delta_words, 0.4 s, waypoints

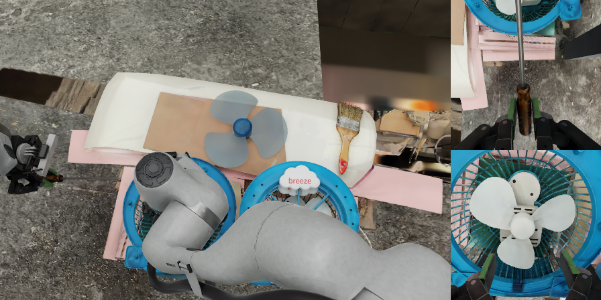R -109 1092 300, 4 100 3, 100 -4 8, 80. L -397 977 356, 30 95 -3, -12 0 -99, 19. Camera 1261, 0 92 40, 100 0 0

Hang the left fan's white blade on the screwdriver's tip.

R left 6 down 11 tipleft 1 open 1 L right 0 close 19
